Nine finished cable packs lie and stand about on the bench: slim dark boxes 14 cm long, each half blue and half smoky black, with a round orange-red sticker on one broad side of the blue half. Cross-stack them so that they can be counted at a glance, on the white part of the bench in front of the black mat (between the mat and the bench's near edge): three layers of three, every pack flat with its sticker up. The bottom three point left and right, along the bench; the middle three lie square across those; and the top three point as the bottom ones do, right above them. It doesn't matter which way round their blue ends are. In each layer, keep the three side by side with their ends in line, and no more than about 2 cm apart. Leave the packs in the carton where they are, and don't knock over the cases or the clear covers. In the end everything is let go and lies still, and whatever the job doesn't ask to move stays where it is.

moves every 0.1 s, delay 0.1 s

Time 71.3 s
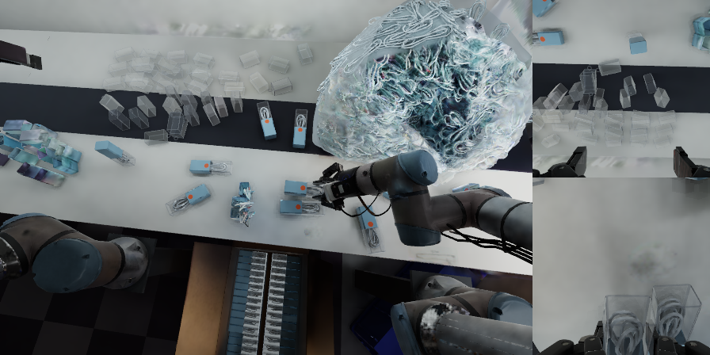C571 R527681297443582506489500401042 L371587339505588548401500510087

R499517497
R500514498
R500510498
R500506499
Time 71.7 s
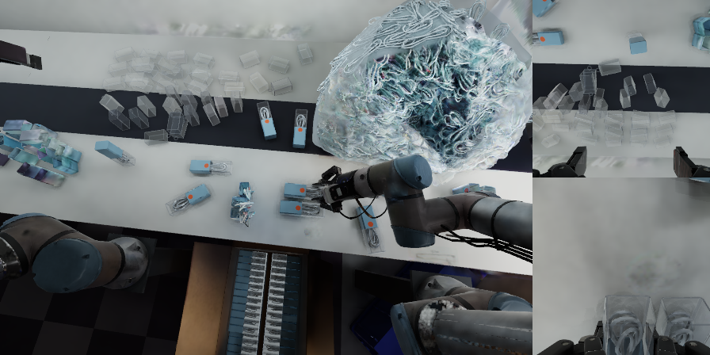C571 R526686296443582506489500401042 L371587339505588548401500510087

R500504502500500500514
R500502505500500500513
R500501505500500500513
R500501505501500500513
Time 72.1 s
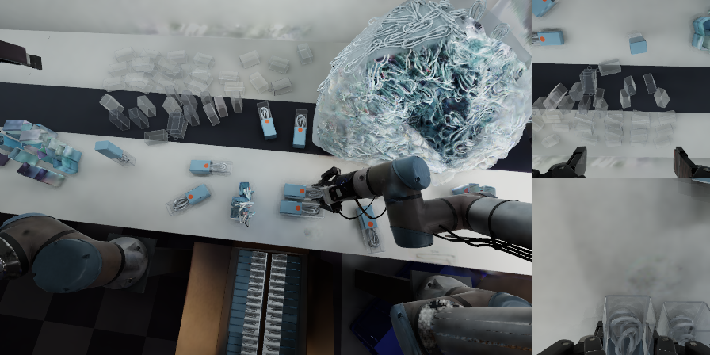C571 R526687296443582506489499401043 L371587339505588548401500510087

R501493504500500499512
R500485503
R500468502
R500453502
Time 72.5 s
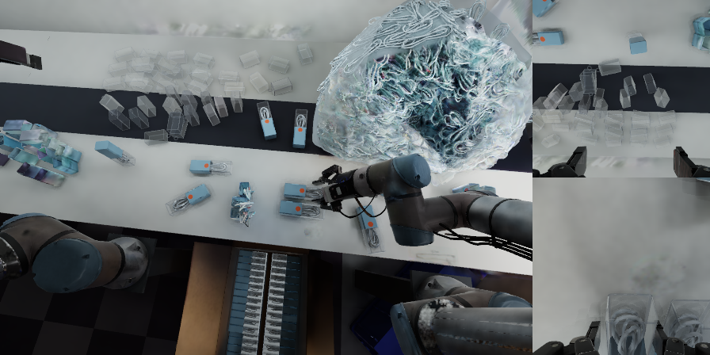C571 R527686297443582506489499401055 L371587339505588548401500510087

R509446504500502497500
R519443507499505494500
R533447510498508491507
R544451513496511488507
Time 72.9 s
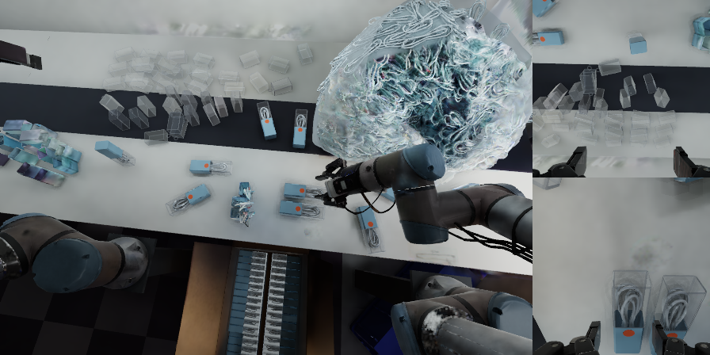C571 R528674298445583506487499401055 L371587339505588548401500510087

R542461512496511488507
R538469510497510489507
R526479507498507492500
R517487504499504495500
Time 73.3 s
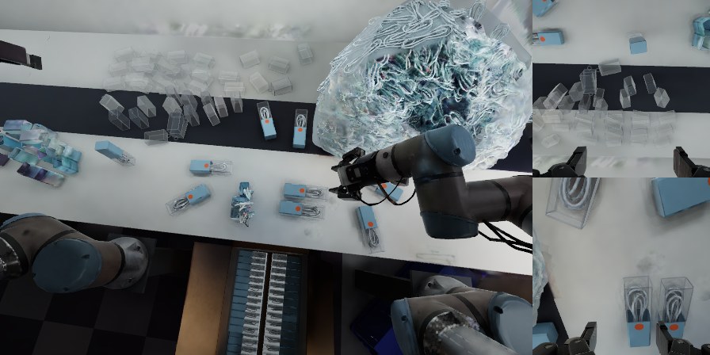C571 R538664301453588508479498402063 L371587339505588548401500510087

R509493503499502497500
R505496502
R502498501
R501499501
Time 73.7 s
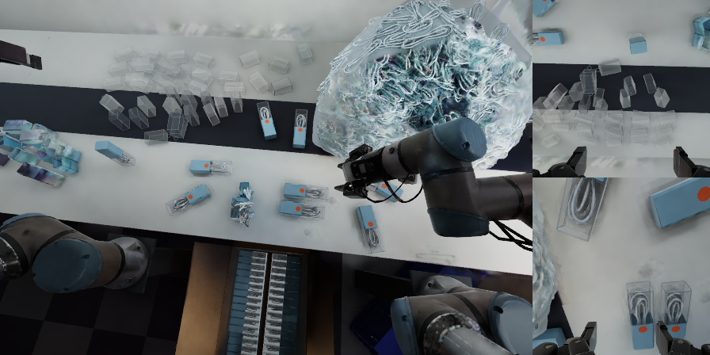C571 R541662301456590508476497403063 L371587339505588548401500510087

hold
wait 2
R510505501500502498500
R536518502497508491500
R572533501493517481500
